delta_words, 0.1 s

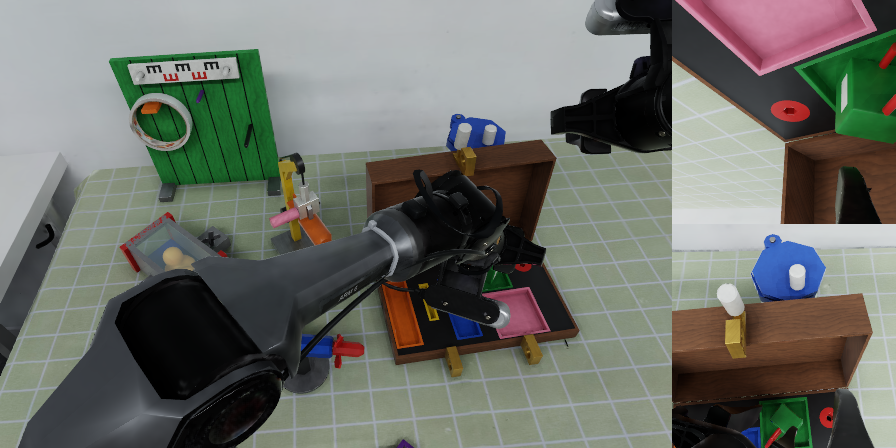R 238 303 379, -8 72 69, 100 5 7, 38. L 168 500 391, 33 81 49, -88 8 46, 37. Camera 588, -4 75 66, 100 5 0

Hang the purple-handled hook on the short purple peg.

R right 0 open 1 L left 17 up 1 near 23 tipnear 6 ccw 11 tipright 1 close 1
